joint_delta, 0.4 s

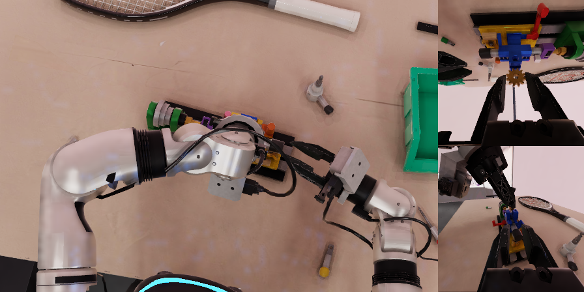R joints -33 -43 21 25 44 -9 63, 328 -84 115, 33 94 -8, 94 -33 2, 20. L joints -100 35 -83 6 29 -19 -71, 342 0 130, 48 -3 -88, 7 100 0, 32. Camera 81 -19 936, 27 6 -96, 22 -98 0

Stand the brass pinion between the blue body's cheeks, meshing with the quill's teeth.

R500500500500500500500501 L508498497498508507503468
